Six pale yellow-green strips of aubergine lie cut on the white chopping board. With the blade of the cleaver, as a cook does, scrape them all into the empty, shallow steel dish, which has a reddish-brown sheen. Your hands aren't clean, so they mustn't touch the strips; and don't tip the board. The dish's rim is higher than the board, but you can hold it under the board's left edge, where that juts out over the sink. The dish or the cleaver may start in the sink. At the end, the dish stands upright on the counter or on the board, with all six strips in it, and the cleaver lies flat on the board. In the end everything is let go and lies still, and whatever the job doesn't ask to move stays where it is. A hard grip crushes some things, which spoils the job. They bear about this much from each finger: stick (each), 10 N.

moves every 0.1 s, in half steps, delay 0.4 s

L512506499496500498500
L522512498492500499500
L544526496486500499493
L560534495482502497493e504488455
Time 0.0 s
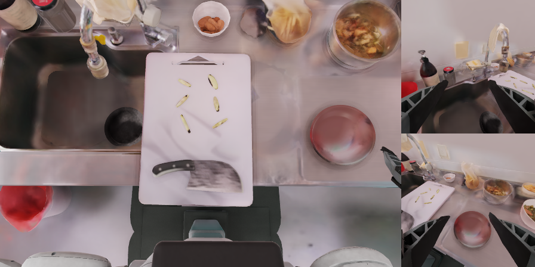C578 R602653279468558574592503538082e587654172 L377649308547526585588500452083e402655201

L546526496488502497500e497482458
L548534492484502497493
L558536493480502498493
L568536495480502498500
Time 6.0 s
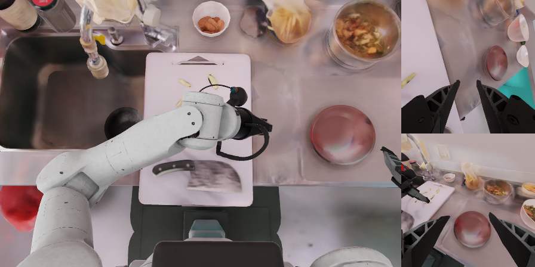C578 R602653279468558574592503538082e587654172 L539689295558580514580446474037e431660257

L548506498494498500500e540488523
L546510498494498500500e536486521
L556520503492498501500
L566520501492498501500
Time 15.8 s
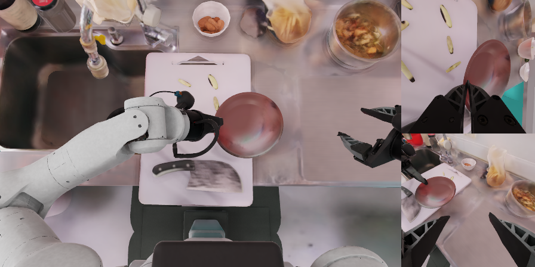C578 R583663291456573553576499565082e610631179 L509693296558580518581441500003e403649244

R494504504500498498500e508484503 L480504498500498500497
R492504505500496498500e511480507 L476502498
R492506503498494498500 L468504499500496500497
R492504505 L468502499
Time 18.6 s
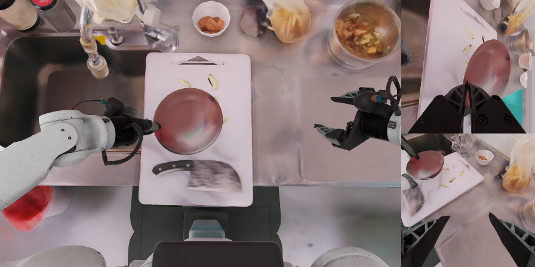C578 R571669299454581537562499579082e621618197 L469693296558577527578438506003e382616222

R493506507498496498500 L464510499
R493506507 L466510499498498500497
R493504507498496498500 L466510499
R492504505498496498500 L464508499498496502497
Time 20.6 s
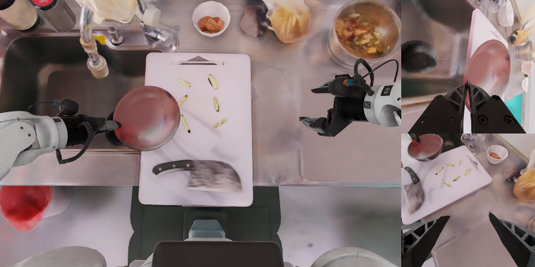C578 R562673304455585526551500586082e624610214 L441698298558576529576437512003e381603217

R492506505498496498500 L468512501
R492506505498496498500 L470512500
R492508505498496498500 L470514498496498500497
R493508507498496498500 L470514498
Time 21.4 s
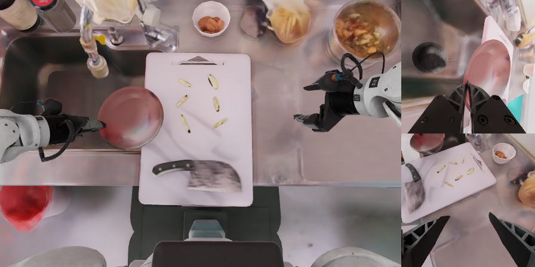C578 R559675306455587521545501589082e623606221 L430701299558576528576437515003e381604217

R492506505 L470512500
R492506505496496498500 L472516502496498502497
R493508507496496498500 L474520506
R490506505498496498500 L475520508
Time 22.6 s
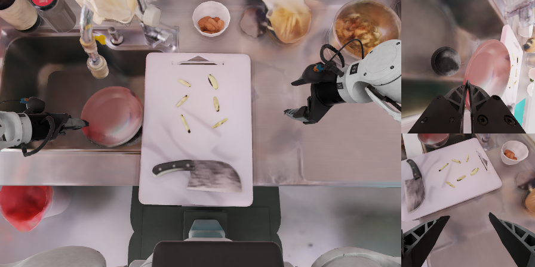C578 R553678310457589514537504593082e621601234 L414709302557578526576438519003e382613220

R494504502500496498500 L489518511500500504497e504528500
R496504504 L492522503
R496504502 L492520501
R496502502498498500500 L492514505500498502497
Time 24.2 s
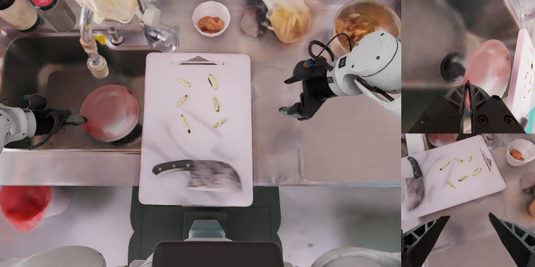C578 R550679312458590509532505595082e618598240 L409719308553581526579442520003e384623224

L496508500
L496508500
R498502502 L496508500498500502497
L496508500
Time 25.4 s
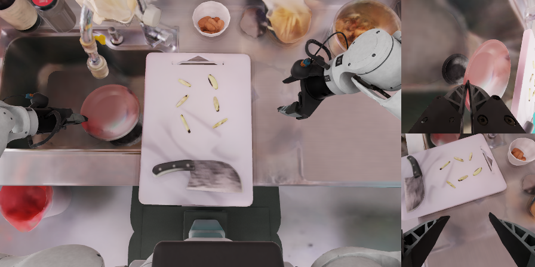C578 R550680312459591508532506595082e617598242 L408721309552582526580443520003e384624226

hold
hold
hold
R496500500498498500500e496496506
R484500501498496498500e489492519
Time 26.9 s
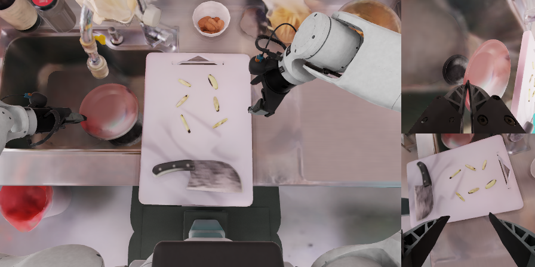C578 R528681311466594494521514597082e601589262 L408721309551582527580443520003e384624226

R419530442492482477500e371480537
R425532436492482477500e370486525
R437534435494486474500e373490512
R447534434496486476500e380496502
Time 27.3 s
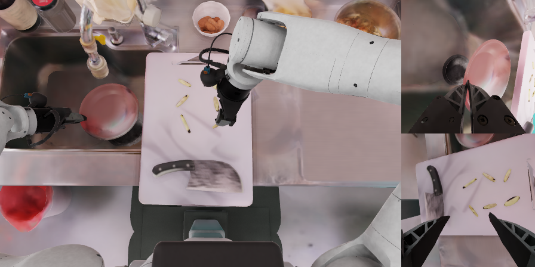C578 R508685302480596482512520597082e578582275 L408721309551582527580443520003e384624226

R457532435498486478500e391498493
R465530439498488480500e403502488
R474526446499490484500e418504485
R483522457501492486500e436504483
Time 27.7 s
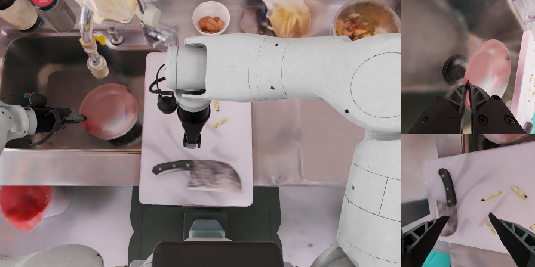C578 R492691288499597475505525597082e552580280 L408721309551582527580443520003e384624226

R492516471501494488500e453504486
R497508484500496494500e473502492
R500504498e492500497
hold
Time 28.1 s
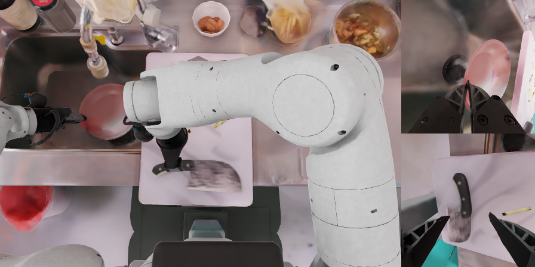C578 R485696276512596474501526596082e534580278 L408721309551582527580443520003e384624226

hold
hold
hold
hold
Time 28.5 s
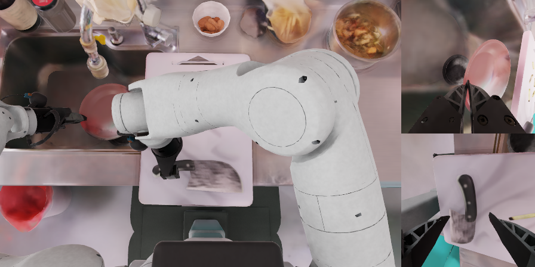C578 R483699272517595474499526597082e527581276 L408721309551582527580443520003e384624226

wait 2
R504510496500500500479
R505522492500498500479
R507528489500498498488
R505518492e486502495
R504518494500500500490e486500495
R508522497502500500490
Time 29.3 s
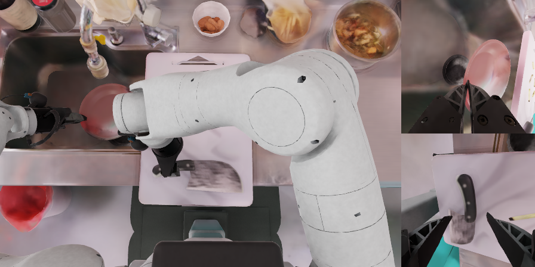C578 R483700272517595474499526597068e527581276 L408721309551582527580443520003e384624226

R507526493500500500495
R505520492
R505518494
R504518496
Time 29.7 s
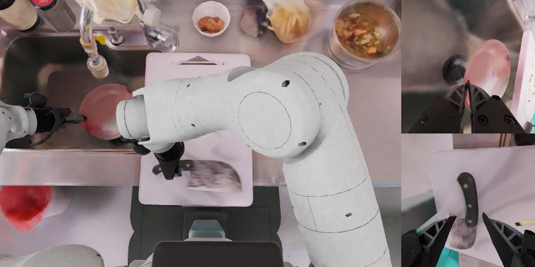C578 R484704270518595475499526597054e525583276 L408721309551582527580443520003e384624226

R504518494
R502510498
R500504500502500500460
R500502502502500500460
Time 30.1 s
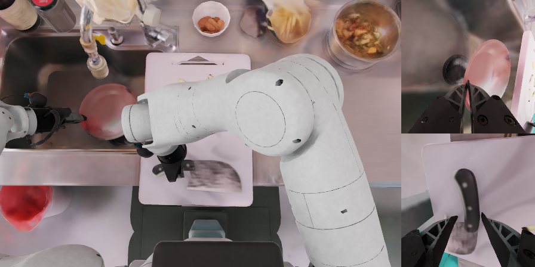C578 R485709269517595474498526596052e525585277 L408721309551582527580443520003e384624226

R500500498500500500463
R500500498500500500465
R500500498500498500465
R500500498500498500465
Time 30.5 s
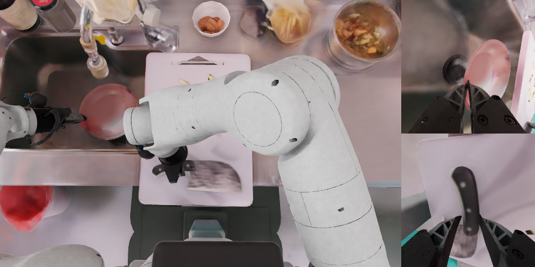C578 R486710269518595475498526597037e524586277 L408721309551582527580443520003e384624226

R504488498
R504476498
R502474502
R502474504
R504470502
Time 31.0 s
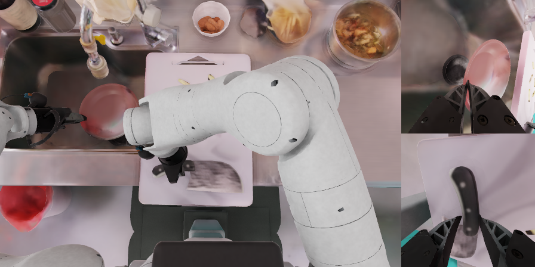C578 R486710269518595475498526597037e524586277 L408721309551582527580443520003e384624226

R500474502
R498486502
R498494500
R500496500
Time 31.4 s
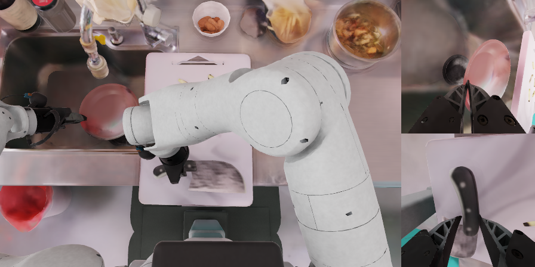C578 R487706269518595475497526597036e526583276 L408721309551582527580443520003e384624226

R500496502
R498496502
R498498502
hold
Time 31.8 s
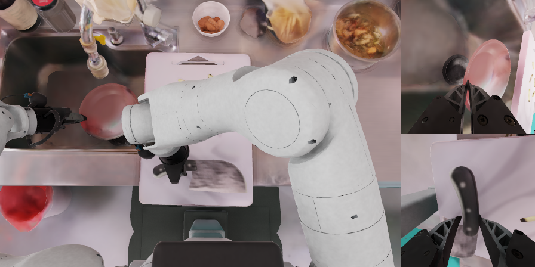C578 R487703269518595475497526597036e527580276 L408721309551582527580443520003e384624226

hold
R507494507500498502490
R517490515502494504490
R523490516504490506490
R525490514502490506490
R521492512502494504490
R521492514502494504490
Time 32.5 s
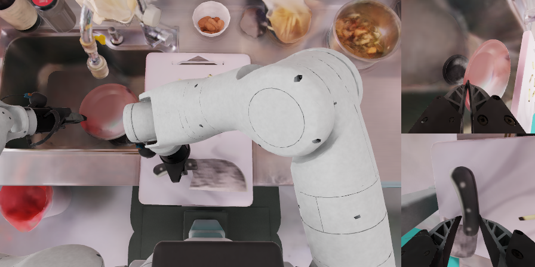C578 R488702270517596476496525597036e528579276 L408721309551582527580443520003e384624226

R523492514502490506490
R525490516504492506490
R525490514504492504490
R525490516502490504490
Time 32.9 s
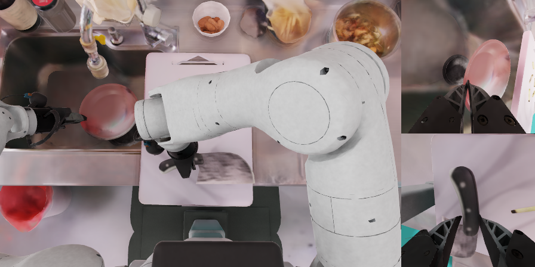C578 R492700273514597479489523597036e533576276 L408721309551582527580443520003e384624226

R525490516502490506490
R523492516504492506490
R523492514502492506490
R525490516502492506490
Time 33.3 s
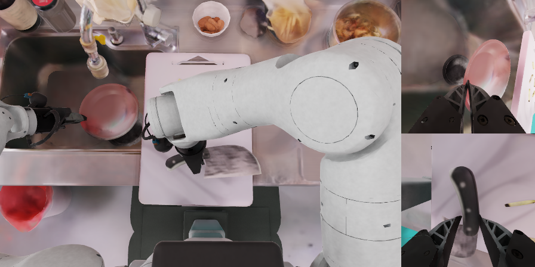C578 R496698276512598482481520596036e538572275 L408721309551582527580443520003e384624226

R527490516504492504490
R525490514504492504490
R523490514502492506490
R525490516502492506490
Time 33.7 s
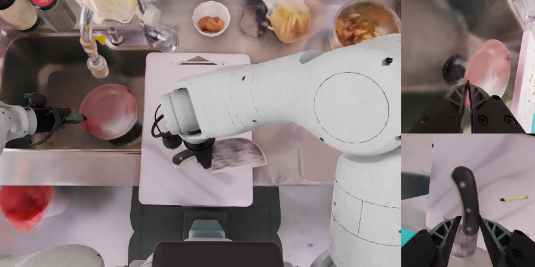C578 R500696279508598485474517595036e543569274 L408721309551582527580443520003e384624226

R523490516502492504490
R523490514502492506490
R523490516504490506490
R525492516504490506490
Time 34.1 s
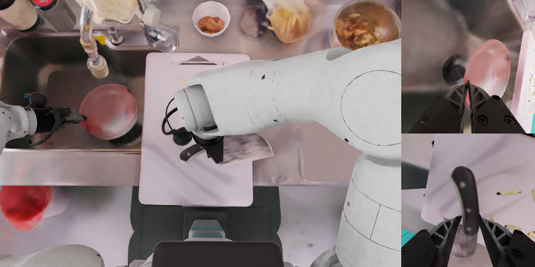C578 R505694282505599488467513594036e548566272 L408721309551582527580443520003e384624226

R525490514504492506490
R527490514504492506490
R523490516504490506490
R519492515502494504490
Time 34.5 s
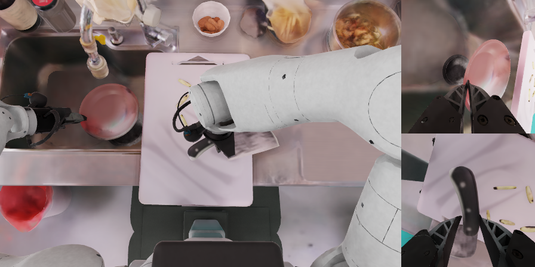C578 R509692286501600490460509591036e553563271 L408721309551582527580443520003e384624226

R517494511511490511490
R517494511520482520490
R514496503522482522490
R510498501524484522490
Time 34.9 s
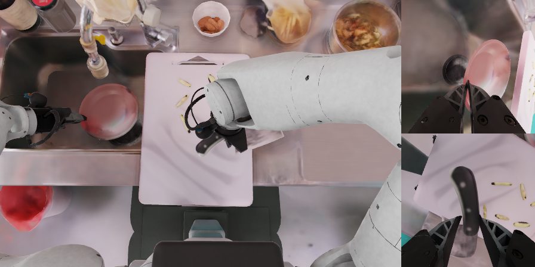C578 R513689289497600493454505589036e558561268 L408721309551582527580443520003e384624226

R508498497524484524490
R508498497524484524490
R508498497522486522490
R508498497522486522490
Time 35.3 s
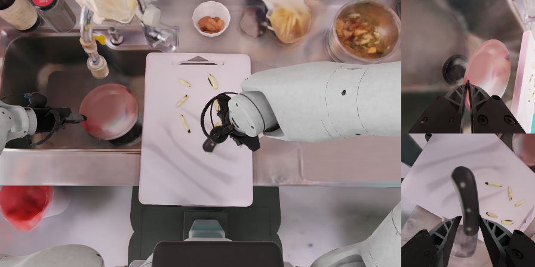C578 R516688291483598507444485582036e567559264 L408721309551582527580443520003e384624226

R506498500524484524490
R508500497524484524490
R508502497522486524490
R508502495522486524490
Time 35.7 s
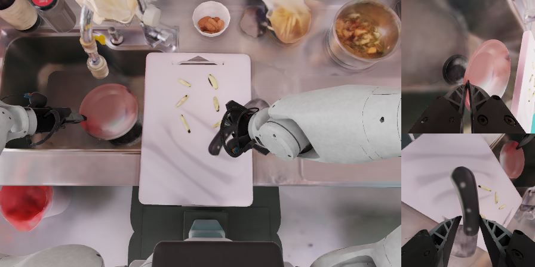C578 R517687292465591521439460569036e577559261 L408721309551582527580443520003e384624226

R508500497522484524490
R510502497522484522490
R510502501522486522490
R508504497522486524490
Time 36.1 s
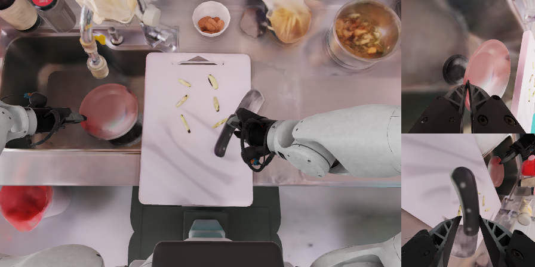C578 R517686293446578532441437551037e586564260 L408721309551582527580443520003e384624226

R509510489520484520490
R512518479513484517490
R508516479511486513490
R509516481511486511490
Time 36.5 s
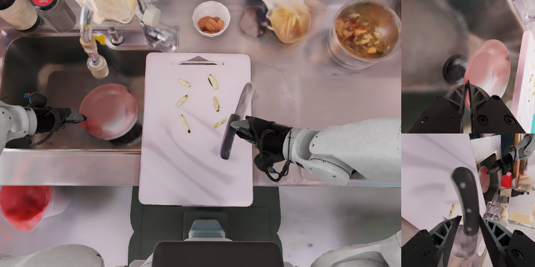C578 R518686293429560536448420531037e592572261 L408721309551582527580443520003e384624226

R504512480509486511490
R507514481509488511490
R505510484509490511490
R503506490504494506490
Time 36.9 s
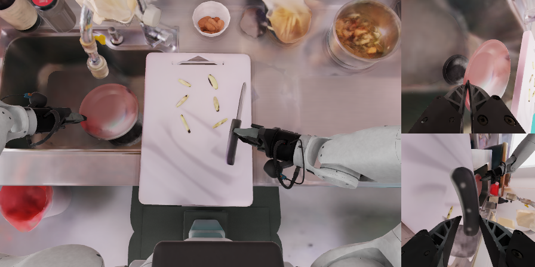C578 R519688290418547533455412515037e596581264 L408721309551582527580443520003e384624226

R500506494502496504490
R500506494502496506490
R500508494502496506490
R500508494502496504490
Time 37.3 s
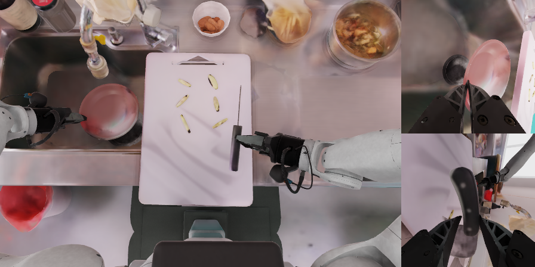C578 R521691286413540529460409506037e598588265 L408721309551582527580443520003e384624226

R500506494502496504490
R498504494502496504490
R498504496
R498502496502496504490
